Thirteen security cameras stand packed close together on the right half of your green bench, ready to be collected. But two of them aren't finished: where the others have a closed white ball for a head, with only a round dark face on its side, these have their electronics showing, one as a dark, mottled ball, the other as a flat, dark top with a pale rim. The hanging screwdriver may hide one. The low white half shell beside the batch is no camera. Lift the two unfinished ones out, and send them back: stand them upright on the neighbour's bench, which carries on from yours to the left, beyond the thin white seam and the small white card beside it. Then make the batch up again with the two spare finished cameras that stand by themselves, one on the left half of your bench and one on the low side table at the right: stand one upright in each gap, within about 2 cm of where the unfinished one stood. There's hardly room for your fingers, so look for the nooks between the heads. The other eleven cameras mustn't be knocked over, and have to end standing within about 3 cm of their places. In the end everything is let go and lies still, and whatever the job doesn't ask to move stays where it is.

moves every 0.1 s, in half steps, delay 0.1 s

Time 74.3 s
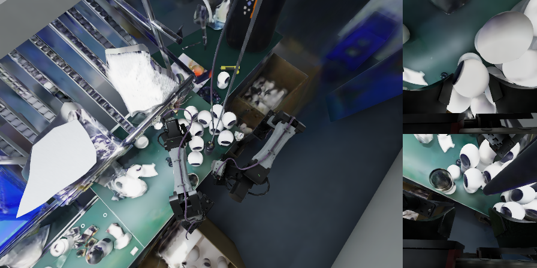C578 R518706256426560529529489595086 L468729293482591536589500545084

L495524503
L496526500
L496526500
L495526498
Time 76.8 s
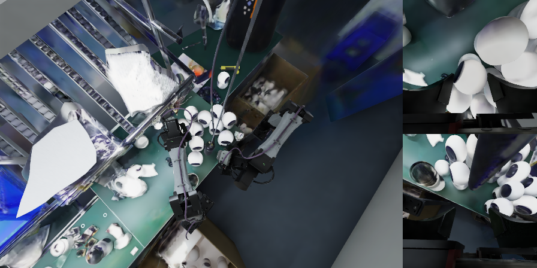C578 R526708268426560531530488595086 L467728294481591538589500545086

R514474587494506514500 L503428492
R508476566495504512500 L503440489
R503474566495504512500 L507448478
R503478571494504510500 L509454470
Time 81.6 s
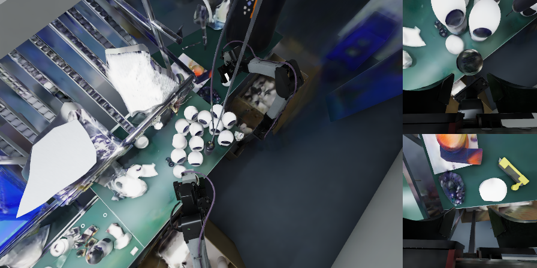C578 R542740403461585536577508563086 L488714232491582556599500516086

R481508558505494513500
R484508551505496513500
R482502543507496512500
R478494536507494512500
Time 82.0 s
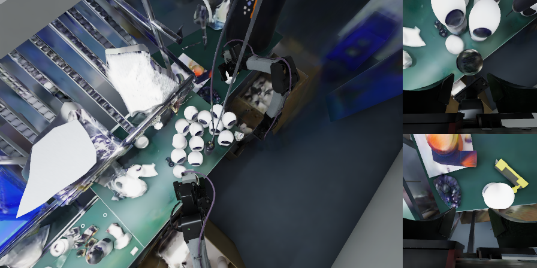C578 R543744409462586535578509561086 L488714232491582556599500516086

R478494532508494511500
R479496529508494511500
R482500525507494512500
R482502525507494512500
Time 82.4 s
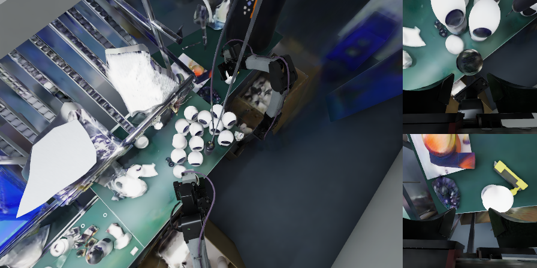C578 R543746411462585535578510561086 L488714232491582556599500516086

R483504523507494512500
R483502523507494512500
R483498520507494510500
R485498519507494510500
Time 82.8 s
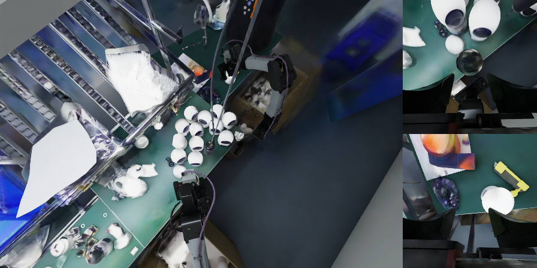C578 R542748412461585535578511562086 L488714232491582556599500516086

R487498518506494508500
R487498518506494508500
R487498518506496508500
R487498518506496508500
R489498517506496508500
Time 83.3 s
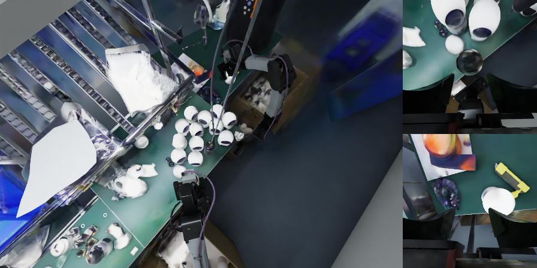C578 R541748413459584535577511563086 L488714232491582556599500516086

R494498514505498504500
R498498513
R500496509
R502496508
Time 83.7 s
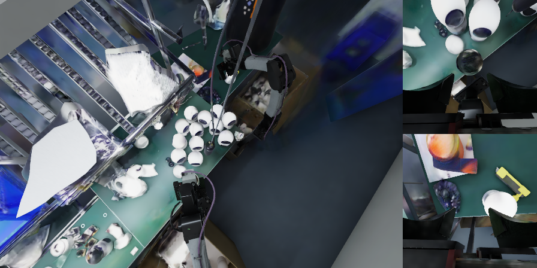C578 R540748414457583536576512564086 L488714232491582556599500516086

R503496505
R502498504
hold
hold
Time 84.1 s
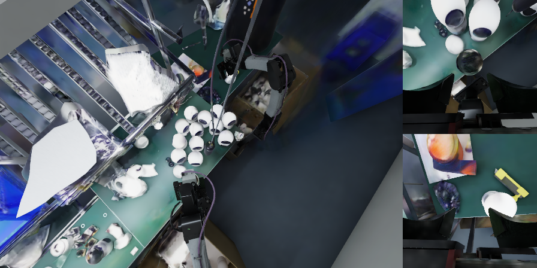C578 R541748415456582537576512564086 L488714232491582556599500516086

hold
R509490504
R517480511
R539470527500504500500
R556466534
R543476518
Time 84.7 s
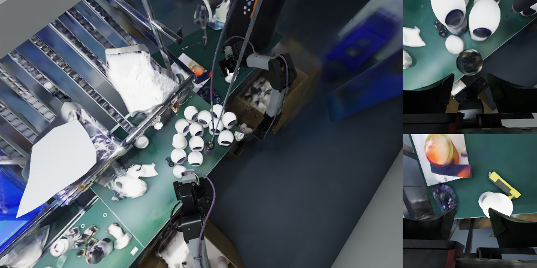C578 R544745420457581540578511562086 L488714232491582556599500516086

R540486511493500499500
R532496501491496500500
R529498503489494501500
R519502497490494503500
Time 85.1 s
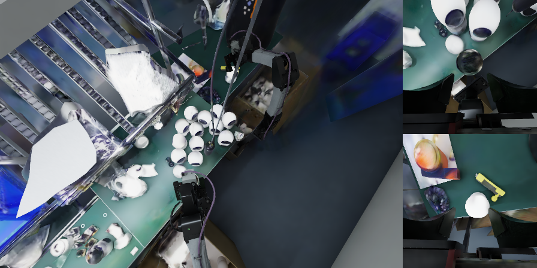C578 R553742427460581543580508559086 L488714232491582556599500516086

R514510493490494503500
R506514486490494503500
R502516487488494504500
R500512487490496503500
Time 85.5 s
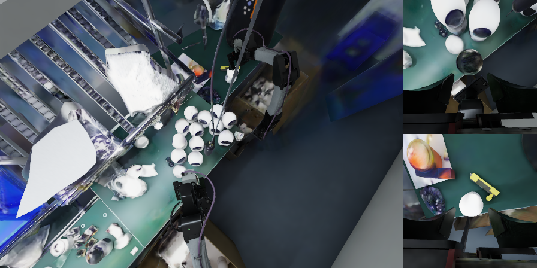C578 R558744430460581542580508559086 L488714232491582556599500516086

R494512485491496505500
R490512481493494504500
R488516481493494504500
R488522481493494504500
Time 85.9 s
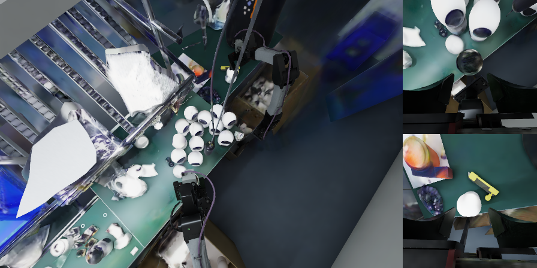C578 R559745430461582542580509559086 L488714232491582556599500516086

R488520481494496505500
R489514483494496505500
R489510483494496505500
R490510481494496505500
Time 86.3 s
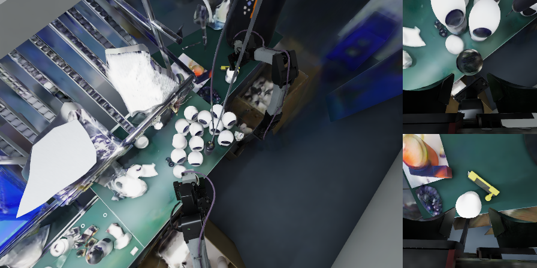C578 R559746431461582541580509559086 L488714232491582556599500516086

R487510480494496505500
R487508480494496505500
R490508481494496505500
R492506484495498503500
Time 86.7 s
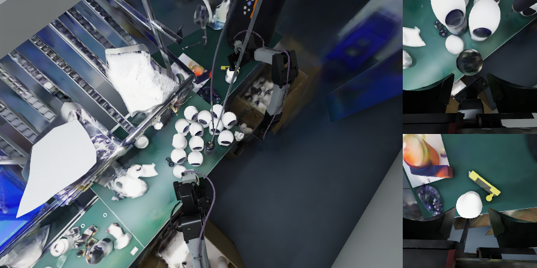C578 R558747430459582540580510560086 L488714232491582556599500516086

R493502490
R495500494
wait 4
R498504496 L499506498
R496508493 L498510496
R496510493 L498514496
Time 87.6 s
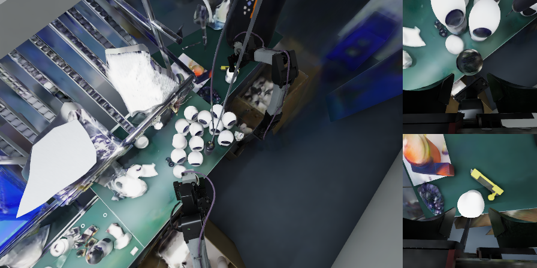C578 R558749428459583538579512560086 L488714232491582556599500516086

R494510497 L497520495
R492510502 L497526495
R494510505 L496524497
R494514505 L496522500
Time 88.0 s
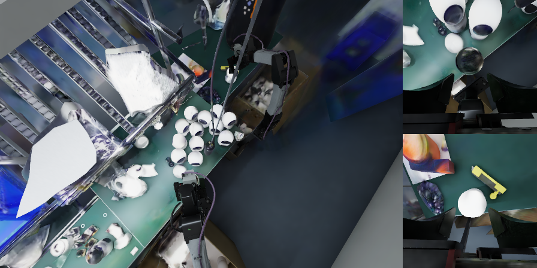C578 R558750427458583537579512560086 L488716231491583556599500516086

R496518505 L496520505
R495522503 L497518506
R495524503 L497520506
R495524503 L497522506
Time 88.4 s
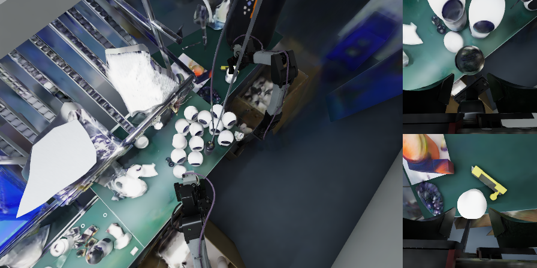C578 R558752427458583538579512560086 L488718231491582556599500516086

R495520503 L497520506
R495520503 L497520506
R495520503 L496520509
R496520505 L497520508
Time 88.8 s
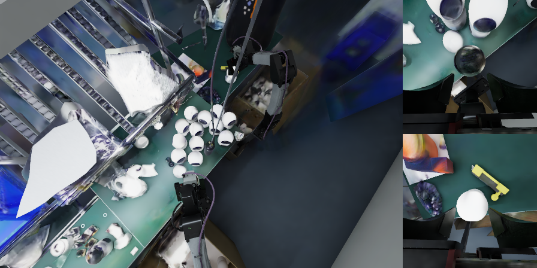C578 R557754426458583538579512560086 L488720230491583556599500516086

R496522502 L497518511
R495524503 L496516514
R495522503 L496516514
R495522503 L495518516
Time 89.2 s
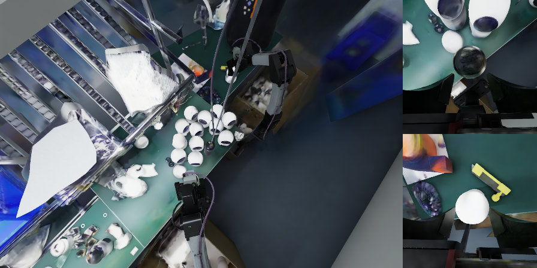C578 R557757426458582538579513560086 L488722231491582556599500516086

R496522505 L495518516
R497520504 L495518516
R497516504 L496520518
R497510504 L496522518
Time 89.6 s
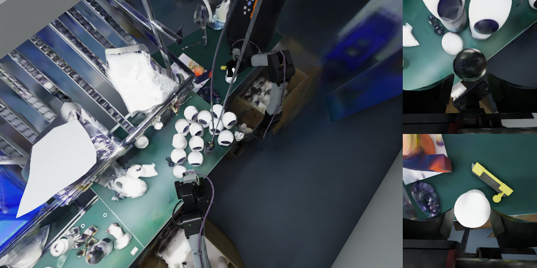C578 R557759426458582538579513560086 L488724233491582557599500516086

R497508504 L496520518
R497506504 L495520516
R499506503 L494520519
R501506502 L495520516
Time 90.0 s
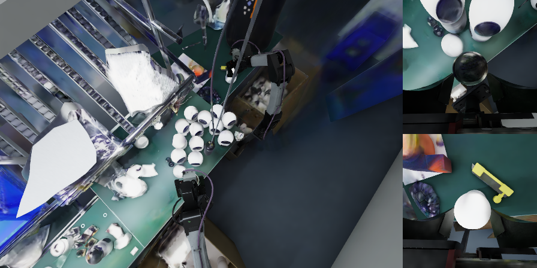C578 R556760426458582538579513560086 L487725234491582557599500516086

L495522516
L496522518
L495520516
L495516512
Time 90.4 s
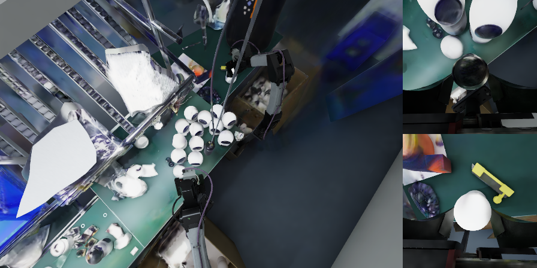C578 R556760427458582538579512560086 L487727236491582557599500516086

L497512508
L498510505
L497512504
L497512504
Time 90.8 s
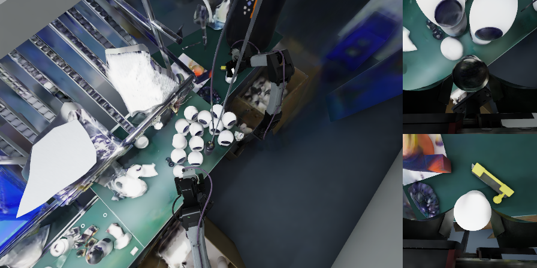C578 R556760427458582538579512560086 L487727237491582557599500516086

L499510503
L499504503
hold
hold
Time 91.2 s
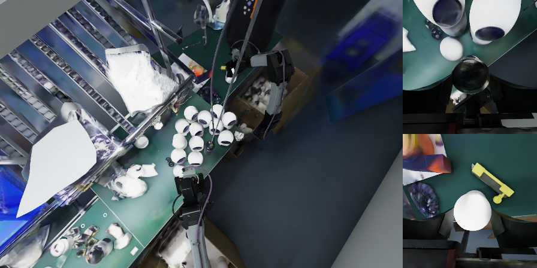C578 R556760427458582538579512560086 L487728237491582557599500516086

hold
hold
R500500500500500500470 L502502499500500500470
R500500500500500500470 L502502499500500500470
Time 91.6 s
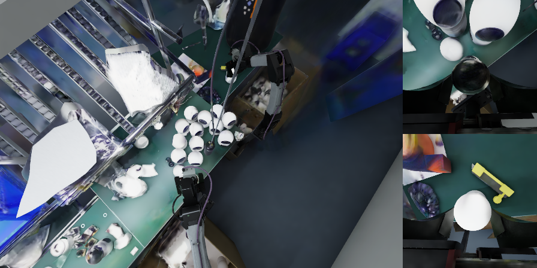C578 R556760427458582539579512560084 L487728237491582557599500516084

R499500498500498500475 L502502499500500500477
R499500498500498500475 L499502498500500500476
R499500498500498500475 L499500498500500500476
R499486498 L499488498
R500474500 L500476500
R500450500 L500452500
R500426500 L500428500
R497396490500496500490 L498412501
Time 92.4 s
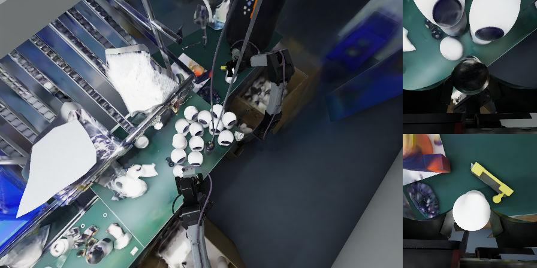C578 R557760426460584537580512559082 L487726237491583556599500516081

R492366484504490503490 L497410499
R482350478512482505490 L487432480500494500490
R473348471515476508490 L478450462497492499490
R471360459514470509490 L469462451497490499490
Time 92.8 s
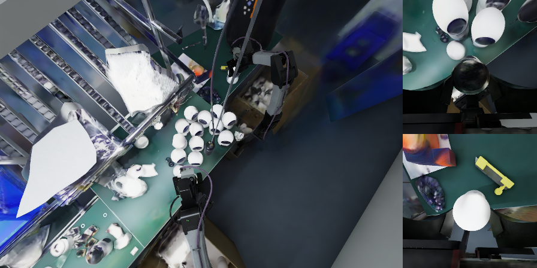C578 R557750421460586533578513561082 L485717237489582557598500519081

R476390463511474508490 L481466460
R476400454508470507490 L479462455503498501490
R475400448508468507490 L470458448504496500490
R473392435507464510490 L458458434504490500490
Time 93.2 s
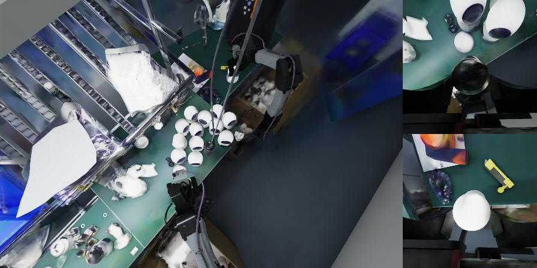C578 R555740414457585529572512569082 L479716230484584552596500529081

R473398449510468511490 L473462449
R476400445510468511490 L482466453503506501490
R476404441507466510490 L481466451503508501490
R474398430507464510490 L469464442505500502490
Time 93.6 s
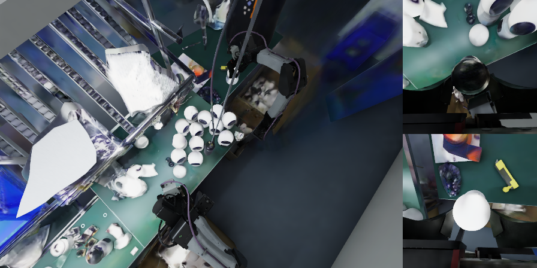C578 R552732406453585524562513577082 L470714219478584549591500541081

R476404442508468511490 L478468458505506502490
R474398441509468513490 L480472463504510500490
R473396440509466513490 L478470462504510500490
R472392429509462513490 L464466449505500502490
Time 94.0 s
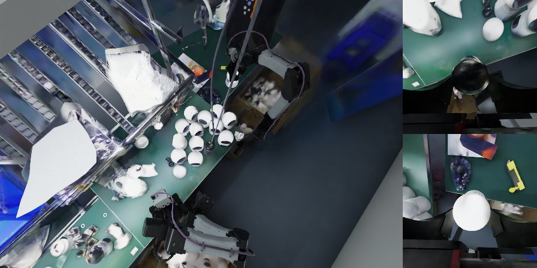C578 R550725397451586516552514584082 L463713209473585546587501549081

R475402439509468513490 L472468465506504503490
R477402435509468513490 L474468468506504503490
R479404430507468512490 L470468464506500503490
R477400422507464512490 L461464451506494503490
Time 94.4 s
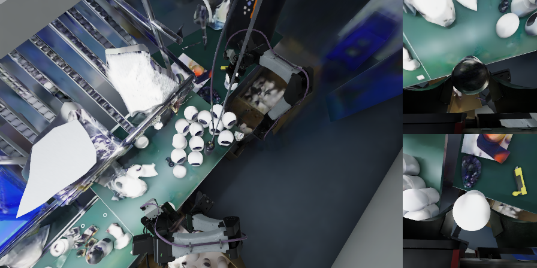C578 R546717387449586509538514591082 L454712198471586542583501556081

R481406433507468514490 L467466463506496503490
R481408429506468515490 L468468465506496503490
R482410423505468513490 L463466463506494503490
R477408413505464513490 L453466450506488503490
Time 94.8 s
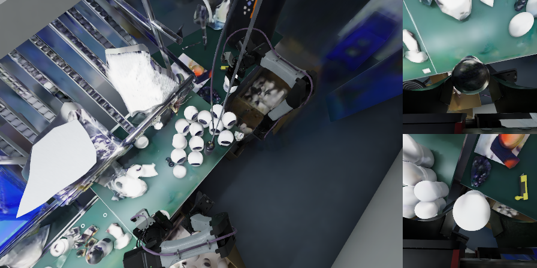C578 R543710378448585501526514596082 L448711188468586539578501562081

R482414426505470513490 L461468464506492503490
R484416422505468513490 L460470462505490504490
R487418419503468514490 L452466455503488505490
R483416407503464514490 L442466440503484505490
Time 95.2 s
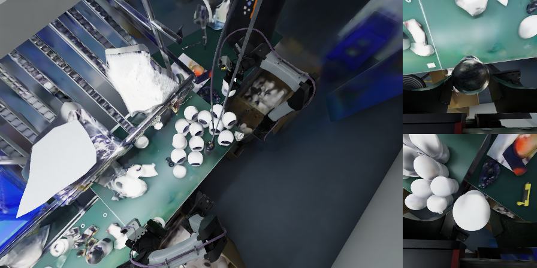C578 R539704367448585494512514598082 L442710180467587537573499568081

R489422422503470514490 L450470452501486506490
R488424421503470514490 L452472451501486506490
R488428416503470514490 L450470447500484504490
R484428405502466512490 L442470433500478504490
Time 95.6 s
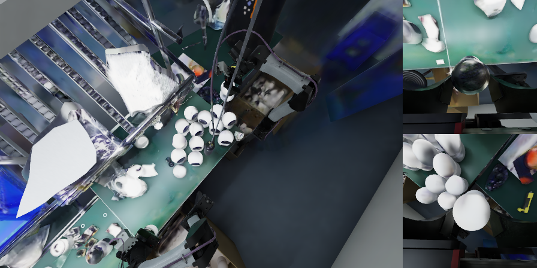C578 R536699358449585487499514599082 L435709173464587534569500573081

R490432421502472512490 L453474445499482503490
R492436425500474513490 L455476445499480503490
R490442421500474513490 L451474442498478501490
R485442406500468513490 L442476429498474501490
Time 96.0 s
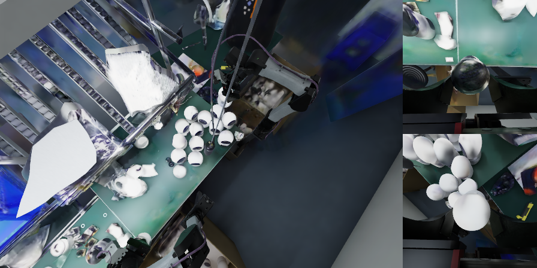C578 R532695346451585480484514598082 L427708164460586531562500579081

R489444422500474513490 L452478439498478501490
R489450427499478512490 L453482441498478501490
R486458426498478510490 L450480440500476500490
R482460414497474508490 L440480430499472503490
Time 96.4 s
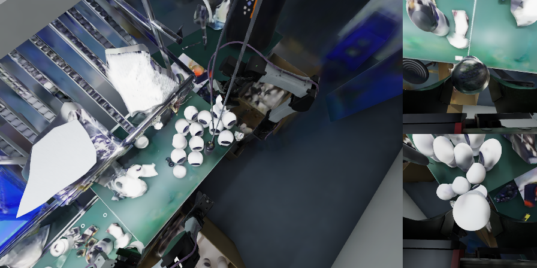C578 R528692334453584473468513594082 L419707155458587526554501584081

R485464433497480508490 L452482439499476503490
R484472439497482506490 L451488442501476502490
R481476433498480505490 L447488442501474502490
R473476419497476508490 L434488435502472504490
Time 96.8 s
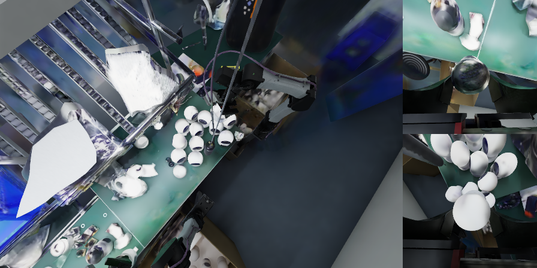C578 R525692322458584466456514589082 L410708146455587521544501590081

R477474435497480508490 L449490446501476502490
R476478441498482510490 L447494446500474504490
R467480438498482513490 L443496447501472506490
R462484423498476513490 L428498441502470508490
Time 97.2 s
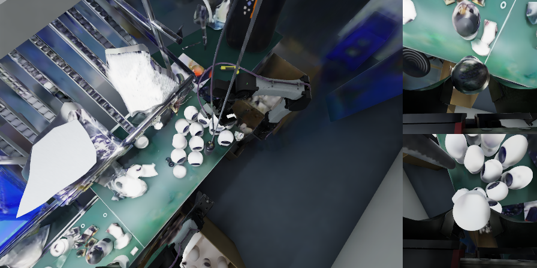C578 R523694310465585460445515582082 L401709138453586517534500594081

R465480437497480515490 L439498448501474506490
R464484444497482515490 L437504454502474508490
R466490448495484516490 L437508458502474508490
R464494444495482516490 L429508456501474511490
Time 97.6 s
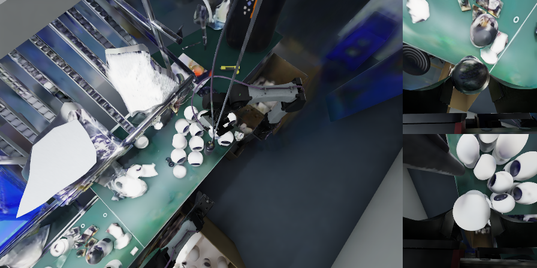C578 R519697300471585457436516575082 L392712132450585512523499597081

R468490451495484516490 L440506464501478511490
R473496469495490516490 L454510472500482509490
R479498482494494514490 L464510478499486507490
R485502488494496514490 L465510480497490508490
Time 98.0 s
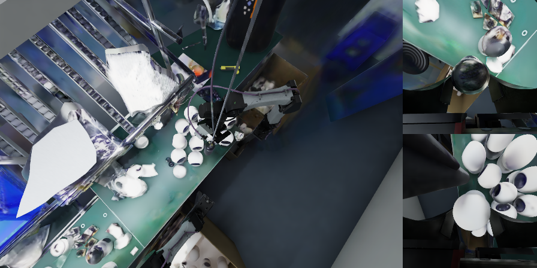C578 R516701294472585455431515570082 L386717127447584509513498599081

R490496489495496512490 L471508484497492508490
R490486489495496512490 L478512489498496505490
R490474489494496514490 L483514493
R491474491496496514490 L489520497
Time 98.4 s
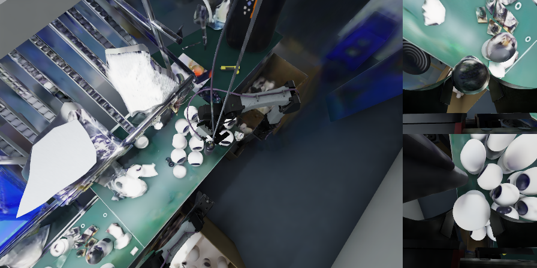C578 R516704293472585454430515570082 L383718125444583506510499600081

R494474492495496512490 L490524498
R496474493495496512490 L493524499
R496474493496496509490 L490520498
R499476494496496509490 L489512497
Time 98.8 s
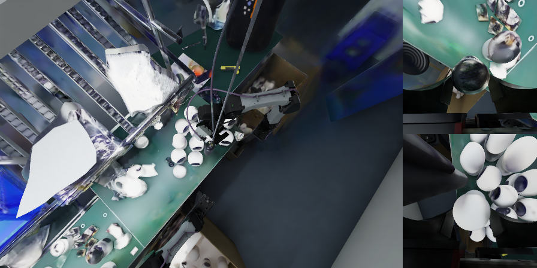C578 R515704293471584454430514570082 L383722125445583507510498600081

R502476495495496507490 L489504497
R502478495495496507490 L489500497
R500480496497498506490 L492500497
R499488498 L493500499
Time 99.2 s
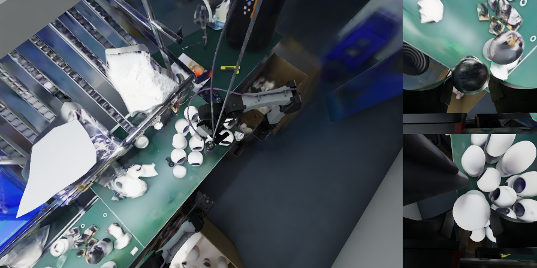C578 R515702292469582452429513569082 L382723125444583506510499600081

R497496499 L493500499
L494500501
L494502501
L496502500
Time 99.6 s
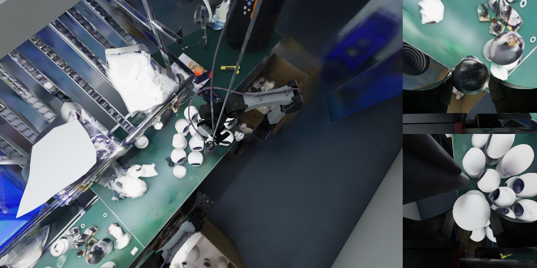C578 R515701292469582452429513569082 L382723125444583506509499600081

L496502500
hold
hold
L496496500
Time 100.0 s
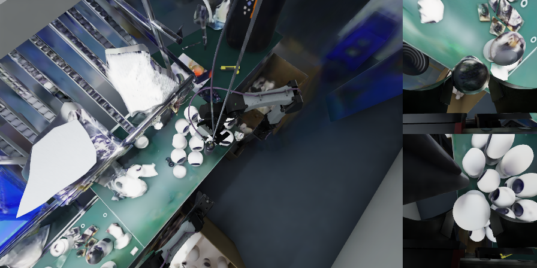C578 R515701292469582452429513569082 L382724125444583506509499600081

L496494500
L497494499
L497494499
L499492498
L499492498
L499494498
L499494498
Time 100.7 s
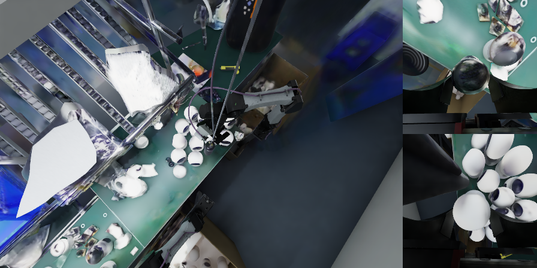C578 R515701292469582452429513569082 L382724125444583506509499600081

L499496498
L499496498
hold
hold
hold
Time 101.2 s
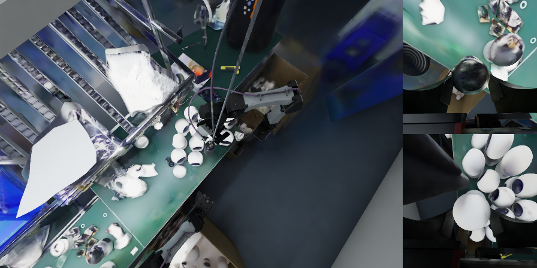C578 R515701292469582452429513569082 L381723125444582506509499600081

hold
R501506502
R501512502
R501516502
R504522503
R506530503
R509532504
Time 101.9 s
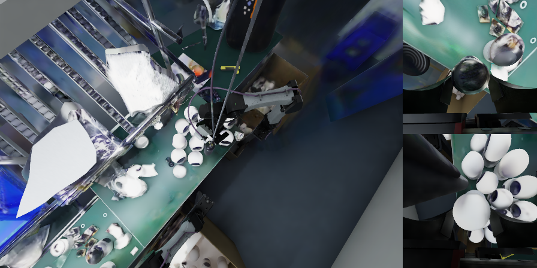C578 R514701292467581452428512569082 L381723125444582506509499600081

R509532504
R509530504
R509528504
R510528506
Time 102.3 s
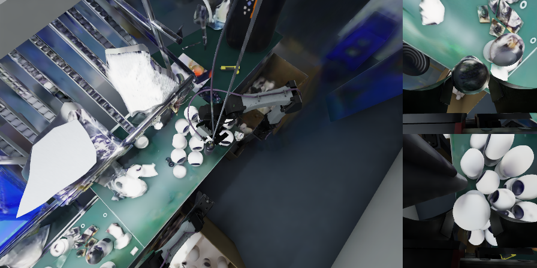C578 R514705292468582452428513569082 L381723125444582506509499600081

R509528504
R510526506
R512526505
R509526504
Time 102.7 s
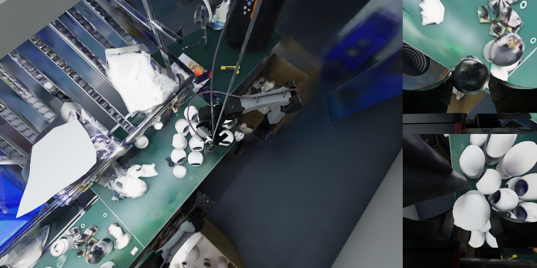C578 R514707292468582452429513569082 L381723125444582506509499600081

R511524503
R509524504
R509524504
R509522504
